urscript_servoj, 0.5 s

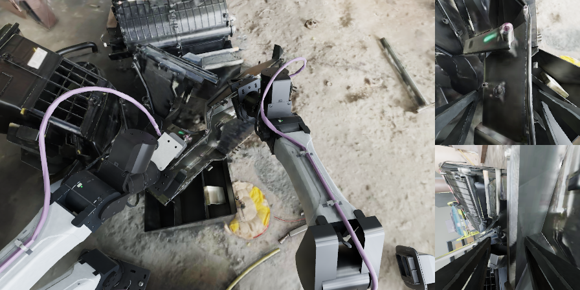R joints 25 127 104 -9 -21 80, 541 67 192, 57 66 -49, -35 -34 -87, 51. L joints -16 65 50 -39 -1 8, 294 171 179, 57 -14 -81, -37 -92 -10, 89. Camera 144 2 743, 38 10 -92, 28 -96 1
servoj([0.4341, 2.2131, 1.8218, -0.1583, -0.3652, 1.4038]) # right
rq_move(111) # right
servoj([-0.2740, 1.1390, 0.8795, -0.6816, -0.0184, 0.1450]) # left
rq_move(2) # left

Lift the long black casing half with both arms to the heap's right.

servoj([0.4359, 2.2366, 1.8445, -0.1543, -0.3455, 1.4249]) # right
rq_move(108) # right
servoj([-0.2704, 1.1358, 0.8778, -0.6385, -0.0222, 0.1525]) # left
rq_move(1) # left
